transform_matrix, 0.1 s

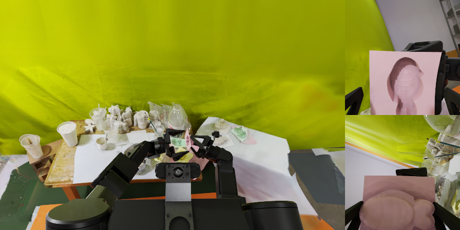R 513 -106 182, 46 86 20, 34 3 -94, 84. L 514 -74 178, 1 -93 36, -93 -14 -35, 99. Camera -175 36 961, 74 -5 -67, -4 -100 3
right matrix: 0.819 0.342 0.462 0.513 -0.501 0.032 0.865 -0.106 0.281 -0.939 0.197 0.182; gripper: 0.084
left matrix: -0.378 -0.926 0.007 0.514 0.331 -0.142 -0.933 -0.074 0.865 -0.350 0.360 0.178; gripper: 0.099

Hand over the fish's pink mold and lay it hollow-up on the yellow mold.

right gripper: 0.073
left matrix: -0.380 -0.925 0.012 0.515 0.331 -0.148 -0.932 -0.079 0.864 -0.350 0.363 0.182
